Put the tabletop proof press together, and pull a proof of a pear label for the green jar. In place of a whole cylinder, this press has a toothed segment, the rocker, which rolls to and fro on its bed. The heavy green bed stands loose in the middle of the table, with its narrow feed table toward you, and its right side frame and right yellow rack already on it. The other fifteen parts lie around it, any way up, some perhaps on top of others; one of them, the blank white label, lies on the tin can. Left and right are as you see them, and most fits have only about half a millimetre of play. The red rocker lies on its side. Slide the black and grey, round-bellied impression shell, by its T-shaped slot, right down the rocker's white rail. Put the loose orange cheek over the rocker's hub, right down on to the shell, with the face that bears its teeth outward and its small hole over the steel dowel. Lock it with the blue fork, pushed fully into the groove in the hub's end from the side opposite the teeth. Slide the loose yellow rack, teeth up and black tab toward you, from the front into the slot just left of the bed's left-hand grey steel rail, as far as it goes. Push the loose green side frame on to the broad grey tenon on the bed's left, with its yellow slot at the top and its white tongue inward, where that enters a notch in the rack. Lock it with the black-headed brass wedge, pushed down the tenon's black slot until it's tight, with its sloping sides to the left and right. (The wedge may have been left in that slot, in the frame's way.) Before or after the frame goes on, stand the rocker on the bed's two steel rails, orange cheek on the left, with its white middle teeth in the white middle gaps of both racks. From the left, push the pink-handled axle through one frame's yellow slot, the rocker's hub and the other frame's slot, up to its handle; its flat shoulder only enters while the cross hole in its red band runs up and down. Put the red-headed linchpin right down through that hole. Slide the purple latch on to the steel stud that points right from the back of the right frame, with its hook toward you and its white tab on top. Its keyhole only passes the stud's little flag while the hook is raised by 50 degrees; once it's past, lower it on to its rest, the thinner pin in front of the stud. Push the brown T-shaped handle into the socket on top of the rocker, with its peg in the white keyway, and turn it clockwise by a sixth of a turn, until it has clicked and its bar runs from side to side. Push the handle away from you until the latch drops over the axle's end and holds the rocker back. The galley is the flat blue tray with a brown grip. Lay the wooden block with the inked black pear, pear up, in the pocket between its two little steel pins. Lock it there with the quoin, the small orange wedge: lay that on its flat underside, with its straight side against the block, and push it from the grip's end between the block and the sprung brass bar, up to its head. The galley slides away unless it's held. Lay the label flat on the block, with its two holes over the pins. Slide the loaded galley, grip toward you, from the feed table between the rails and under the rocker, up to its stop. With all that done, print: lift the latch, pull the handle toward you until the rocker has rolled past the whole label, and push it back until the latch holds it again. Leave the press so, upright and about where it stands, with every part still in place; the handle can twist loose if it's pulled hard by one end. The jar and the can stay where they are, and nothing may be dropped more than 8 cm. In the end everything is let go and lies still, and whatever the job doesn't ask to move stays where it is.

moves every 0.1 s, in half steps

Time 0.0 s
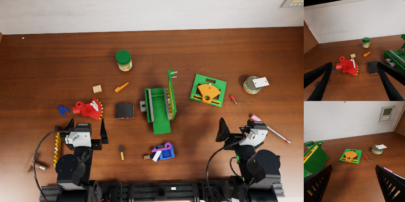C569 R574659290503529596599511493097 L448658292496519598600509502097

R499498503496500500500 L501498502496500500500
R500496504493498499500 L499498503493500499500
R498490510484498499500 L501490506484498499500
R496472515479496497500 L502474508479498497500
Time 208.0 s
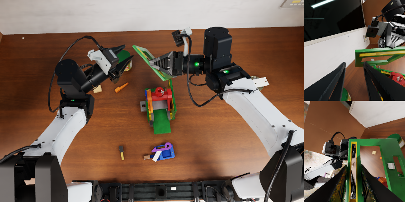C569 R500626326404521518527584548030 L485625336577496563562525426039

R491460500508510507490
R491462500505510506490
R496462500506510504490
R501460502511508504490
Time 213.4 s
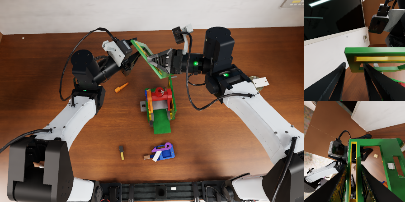C569 R499621326404518523527583548030 L494625343578496562561524425039

L499496498500500500461
L499496498500500500462
L501496497500500500481
L501494497502500499481
L501494497503500501481
L499496498
L499494498
L501496497
L501496497
L499496498
L499496498
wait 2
R500500500502500499522
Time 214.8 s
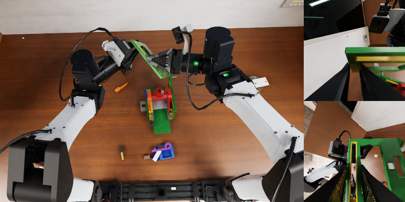C569 R499621326404518522527584548031 L494625343578497563562524425020

R500500500502500499522
R500500500502500499518
hold
hold
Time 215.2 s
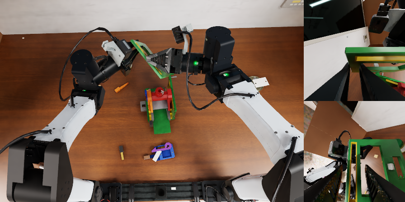C569 R499620326404517522527583549050 L494625343578496563562525425020

hold
R504500498
R505496497497502499500
R514492493496500500500
R524484491495500498500
R539478488495500498500
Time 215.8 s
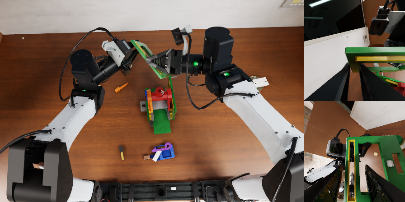C569 R499622325404520521528585545050 L494625343578496563561525425020

R546470485
R541468489503500501500
R534474488
R530480488501500502500
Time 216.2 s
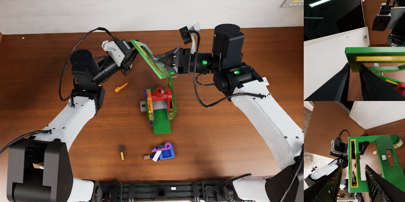C569 R504620324405521521529585544050 L494625343578496563561525425020

R532482487
R530482488498500501500
R527488487
R524486491
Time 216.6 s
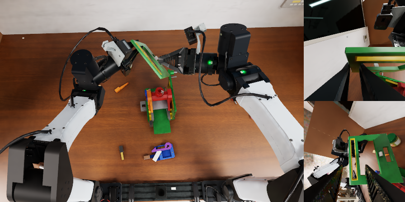C569 R508619324405522521529586542050 L494625343578496563561525425020

R526484490
R524482491501500502500
R518482491
R512482492
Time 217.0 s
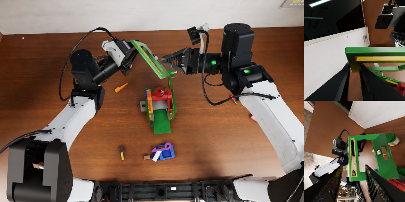C569 R509619323405522521529586542050 L494625343578496563561525425020

R512484492
R512486492
R512486492
R508488494
